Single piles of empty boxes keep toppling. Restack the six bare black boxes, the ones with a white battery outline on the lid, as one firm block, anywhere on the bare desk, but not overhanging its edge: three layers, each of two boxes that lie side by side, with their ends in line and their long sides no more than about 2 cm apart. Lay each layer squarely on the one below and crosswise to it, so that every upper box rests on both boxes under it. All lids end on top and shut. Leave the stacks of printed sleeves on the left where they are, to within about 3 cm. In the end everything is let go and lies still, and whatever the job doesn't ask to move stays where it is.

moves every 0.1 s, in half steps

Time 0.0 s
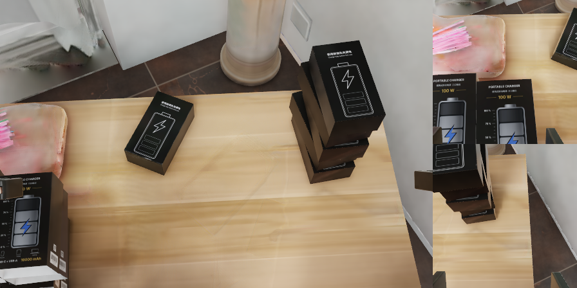C562 R593694340497589546600501504088e582645190 L412694335497589545600500505088e436645186

R500500507499496498460 L513500505500504500460
R499500513499492496460 L526500509500508500460
R497500528499482496460 L552500520500516500460
R496498544498474497460 L577500532497524499460
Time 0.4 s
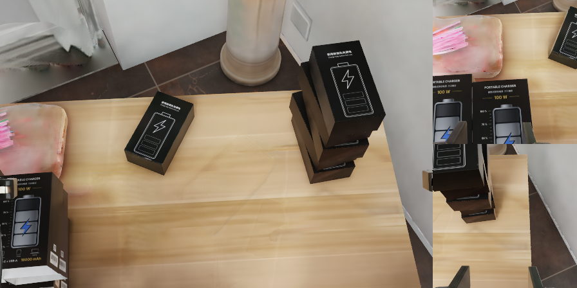C562 R593695341496588546600500508049e582644191 L415695335499589545600501501048e434645186

R495498554497468499460 L596498542497530499460
R494494562496464501460 L603496546499532498460
R494492567496462501472 L604492550499532498473
R498492554497472499488 L575490539499524498489
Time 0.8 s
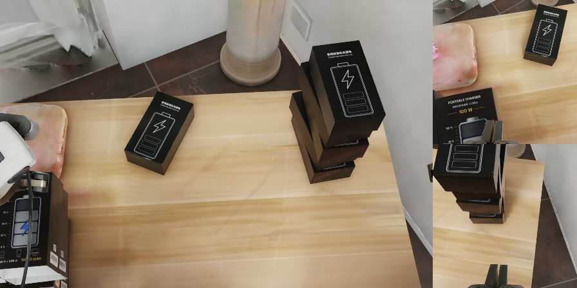C562 R592696347489589545597500523002e588638197 L428696340505590544599501488002e428641190

R498492554496472498500 L573488540497524499500
R498490554496470498500 L577488542497526499500
R498488557497466499500 L591488545499530498500
R495490561497464499500 L601490550499532498500
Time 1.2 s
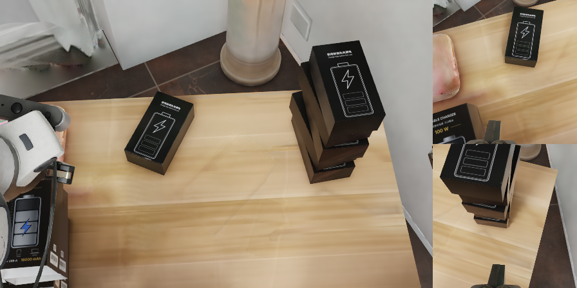C562 R592695353484590542593499537000e594632205 L439695344510590542597501476000e424636196

R495492564497464499500 L605490552497532499500
R493492565497462499500 L604490553497532499500
R490492564496462501500 L602490554497532499500
R490492564496462501500 L603492556497532499500
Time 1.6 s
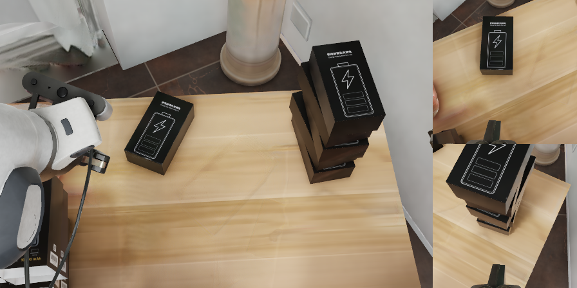C562 R592696360479590538585498553000e599628215 L452695350515591540592501461000e421630205

R489492563494464502500 L603492556497532499500
R490492560494464502500 L605494555497532499500
R489492558496464501500 L605494555497532499500
R490492557496464501500 L603494556499530498500
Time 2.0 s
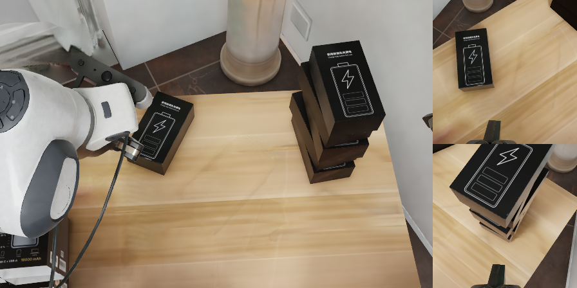C562 R591696367473591533575498566000e602624226 L466696357520591536585502448000e421624217

R489492556496464501500 L603494556499530498500
R489492556496462501500 L603494556499530498500
R490494557496462501500 L603494556497532499500
R490494557496464501500 L604494558497532499500
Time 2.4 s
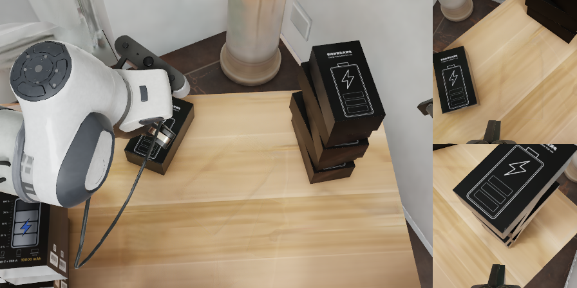C562 R590696373468591527562499578000e602621237 L479697363524592532577502436000e423620229

R492496559494464499500 L605496559497532499500
R490496557496464498500 L605498559497530499500
R490496557496464498500 L604498558497530499500
R490498557497464499500 L604498558498530497500
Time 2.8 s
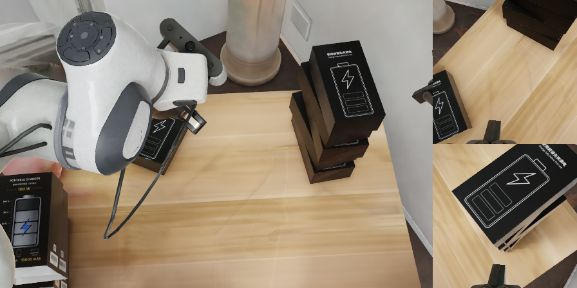C562 R589697380465592520548499588000e599619249 L493697370528592527567502426000e428618242

R492498556497464499500 L605498555496530498500
R493498558497466499500 L602500554497530499500
R493500558498466497500 L604500553497530499500
R493500558498466497500 L604500553497532499500
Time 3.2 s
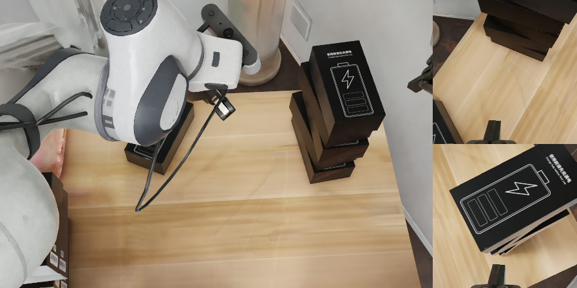C562 R588698386463592513532499595000e594619260 L506699377531592523556502417000e434618254

R492502556498464497500 L604502553497532499500
R492504556498464497500 L602504554496530501500
R494506555498466497500 L602504554494530499500
R494508555499466496500 L605506555494530499500
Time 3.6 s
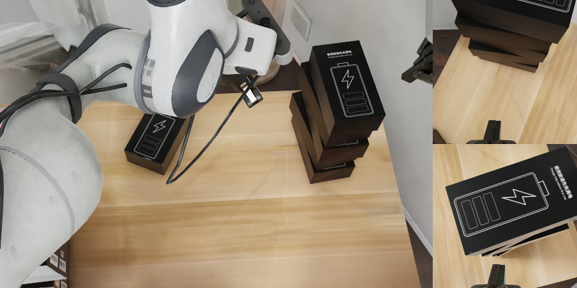C562 R586700392462592506516500599000e587620272 L519701384532593518544502410000e441621266

R495510554499466496500 L603508556496530498500
R497510553498466497500 L603510556497530499500
R500514550499468498500 L599514554497530499500
R501516548499470498500 L593514548497528499500
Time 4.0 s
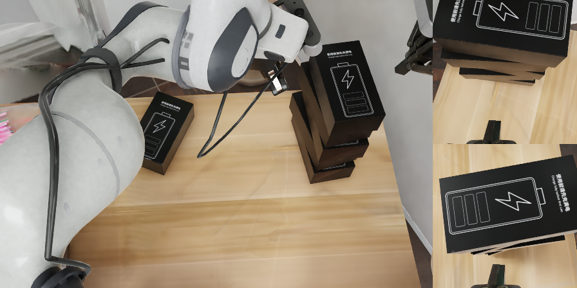C562 R585703398464593500500500600000e580624283 L532704390533593512531502405000e449626278

R500516543499474498500 L582512543496524498500
R498510533500480500500 L561504533498516497500
R497508528500484500500 L550504527498514497500
R497506524499486503500 L541502521499512498500
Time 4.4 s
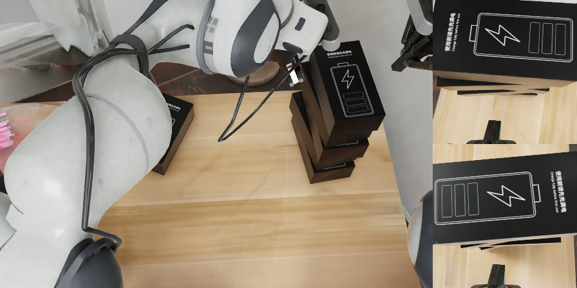C562 R585706401466594497491500600000e577628290 L540707395534594509524501403000e454631286

R496504519499488503500 L537502516499512498500
R496504519499490503500 L535502513499512498500
R498504518499490503500 L531502513499510498500
R496506515501492504500 L526504509499508498500
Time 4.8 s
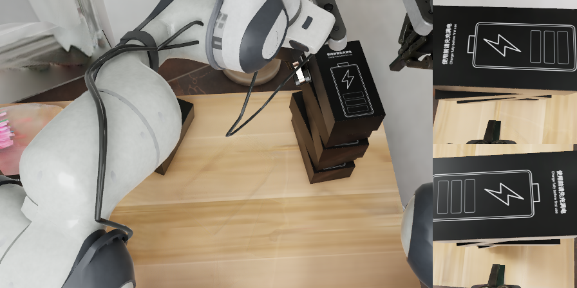C562 R585708403466594495487501599000e577629292 L543709397534594508520501402000e456634289

R497508514501492504500 L523506509499508498500
R497510514501494504500 L521508505499506498500
R497508514501494504500 L518506505499506498500
R497504514 L515502504
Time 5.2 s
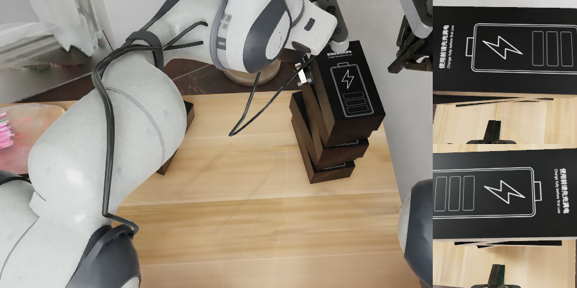C562 R585710403466594494485501599000e576630294 L544711398534594507519501402000e457635290

R497500514 L515496504
R497496514 L514492503
R497492514 L514490503
R498494511 L513490501
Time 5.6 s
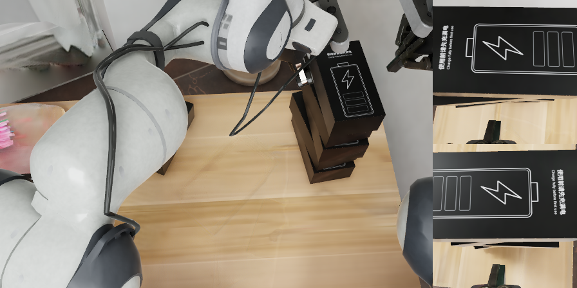C562 R585710404465594495484500599000e576630295 L545712398534594507518501402000e457636291

R499496506 L511490502
L510494500
L507496500
L504498499
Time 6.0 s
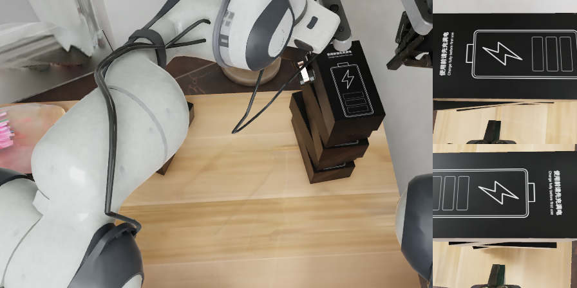C562 R585710405465593494483500599000e576631296 L546711398535593507517501401000e458636291

hold
hold
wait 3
R494516499 L501516502
R491532501501502502500 L503532505501502497500
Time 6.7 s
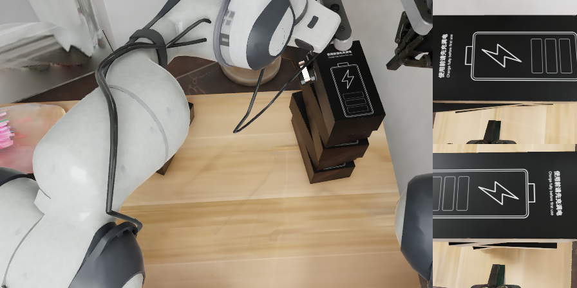C562 R585710405465593494483500599000e576631296 L546711398535593506517500401000e458637292

R486554500 L509554506
R484574498 L512570507
R487576499 L512568507
R489568498 L509560503
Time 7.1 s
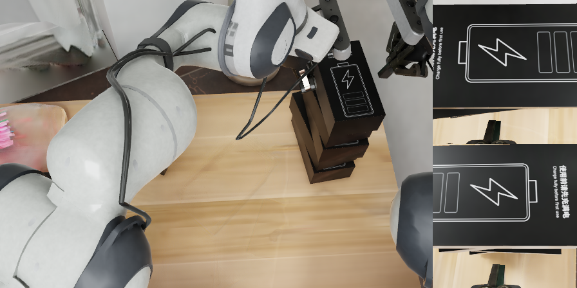C562 R582718405464593493484501599000e575632297 L548720399536593505515499401000e459639294

R481544496 L517534500
R469524494 L527514501
R461510492503500501500 L535500498
R456506491502500503500 L543494500505500497500
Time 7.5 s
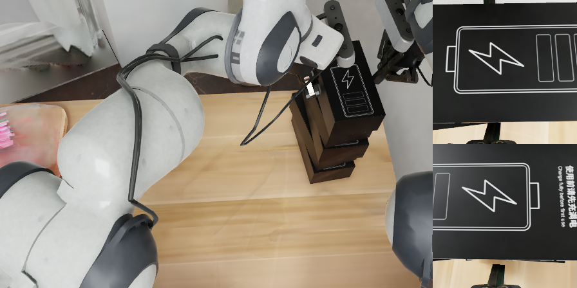C562 R580722405464593493483501598000e574633298 L551723398536593504514499401000e461641295

R456502489 L542494501507498496500
R450498483499500503500 L542492501507496496500
R451482478498500501500 L539480498505496497500
R450466473496500498500 L537466494504494499500
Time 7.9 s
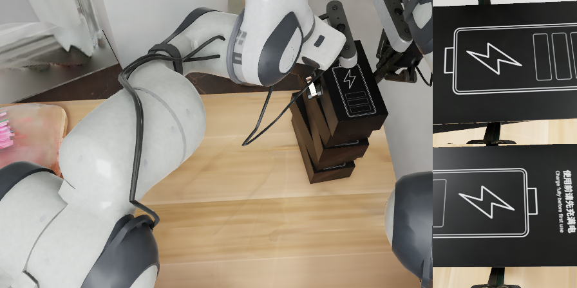C562 R579722405465593493482501598000e574632297 L552723398536593504514499401000e461641295

R446444467498504497500 L528444491503500498500
R440426461499508498500 L520422487504504495500
R414422445501520497500 L493422478504516492500
R394430429501530497500 L471428471504526488500
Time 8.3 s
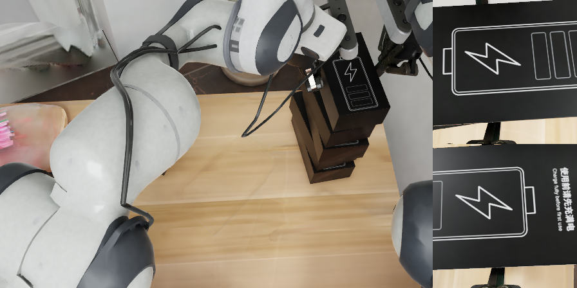C562 R578715405468595496488501599000e575629293 L550715398537593503510499401000e459639294

R389446421501530497500 L465444466503528486500
R380466412502532499500 L459462460502530484500
R378480406502534499500 L460474452502532484500
R382490408502532499500 L468480449500532486500
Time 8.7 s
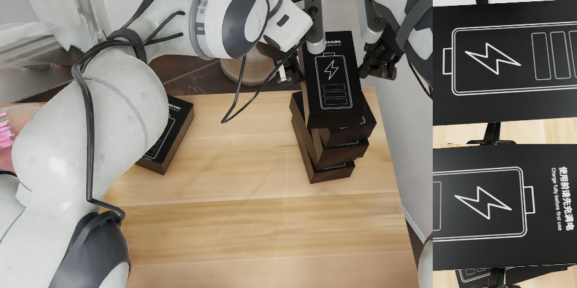C562 R568708398473596501505500600000e578623280 L539711396541591497494499400000e453635293

R380494408503532498500 L467484448500534486500
R375494408503534498500 L466484446500534486500
R384494417504530499500 L472486449500532486500
R380500419506532498500 L473494446497532485500
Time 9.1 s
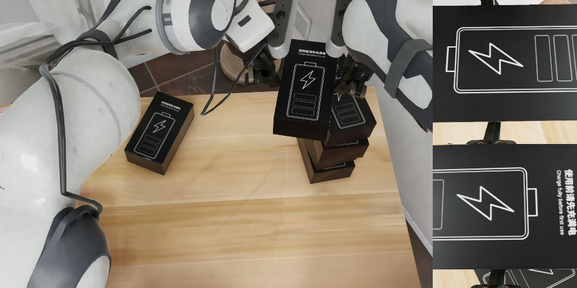C562 R557708389477597505523500597000e583619269 L529711393543590489476500403000e448633292

R380506422506532498500 L475502445495534486500
R387510429506530498500 L483508446495530486500
R386522432506530498500 L483520446493530486500
R387530436508530497500 L486532447493532486500
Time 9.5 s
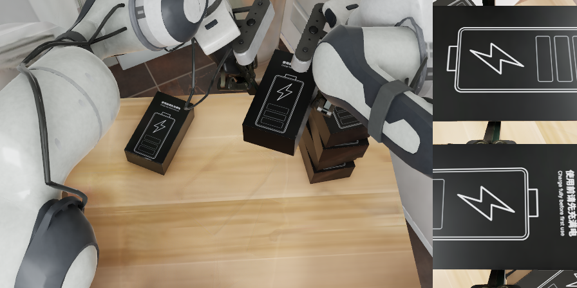C562 R546710381482598507539500592000e586618263 L519714390544588480461499408000e445633293

R392534440509528499500 L490538449493530486500
R396546450508526497500 L495548450491528487500
R400556459508526497500 L500554450491526487500
R404560466508524497500 L505554451491526487500
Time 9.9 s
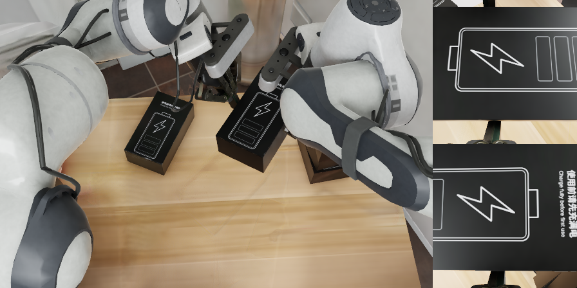C562 R536718374486599508552500585000e585618261 L511722387543586472447499415000e443635295

R409568472509522499500 L506562452492524488500
R411576478509520499500 L506570452493522493500
R416578482509518499500 L509572453494520494500
R418584486509516499500 L510578454494518494500
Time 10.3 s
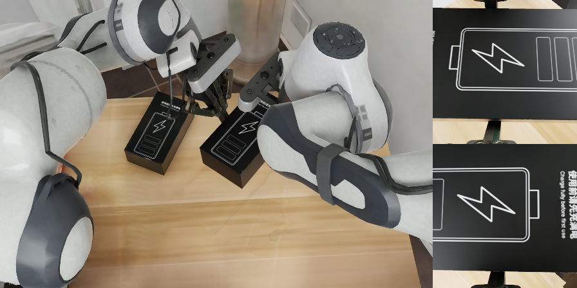C562 R529729369489599508562501578000e582618262 L507733385543584466438500422000e442638300

R420586489510514500500 L510584454495518496500
R421584493511512502500 L511584456495516496500
R426586497511510502500 L513588455496514498500
R428586498511510505500 L513590455494512499500
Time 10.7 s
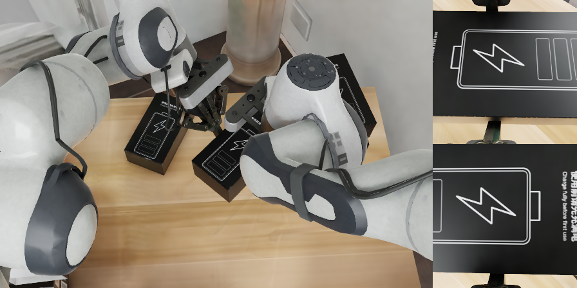C562 R525743366492599508567500574000e576619267 L504746384542582462433500426000e442642304

R431582501511508505500 L515588454494512499500
R435584503512506507500 L516590456494510499500
R437586507512506507500 L517592457494510499500
R440582507512504507500 L518590459494510499500
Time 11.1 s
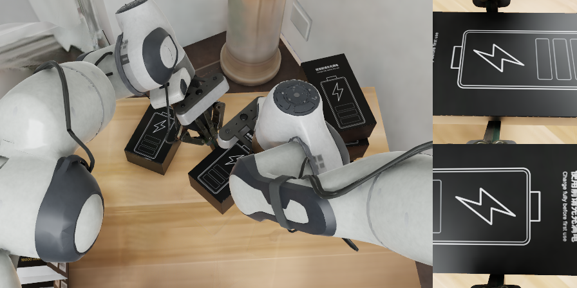C562 R523757364493599507570500571000e569622274 L502760383541582460430500429000e442647309

R442584510511502505500 L521592459496508501500
R444580514511500505500 L523588463496508501500
R449560518512498507500 L524568464496506501500
R451550521512496507500 L526556468496506501500
